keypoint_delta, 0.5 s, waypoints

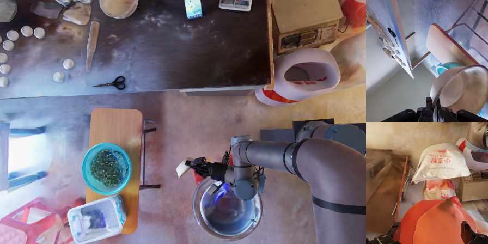R 1057 403 269, -5 88 47, -100 -1 -8, 87. L -87 964 -150, -94 28 17, 8 71 -70, 6. Camera 1092, -11 99 4, 99 11 0

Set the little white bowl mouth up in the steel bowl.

R500500500504500500495500500 L552554373567589424560621427
